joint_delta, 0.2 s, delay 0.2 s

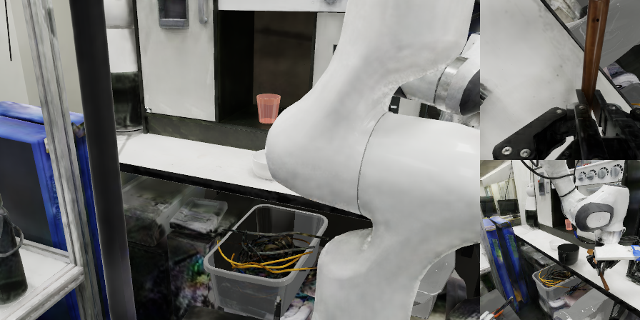R joints -20 9 1 -139 16 152 -75, 489 -156 51, 12 9 -99, -65 76 -1, 12. Camera -428 23 457, 89 27 -36, 29 -96 0

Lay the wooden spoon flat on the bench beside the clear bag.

R492545511512533528465488
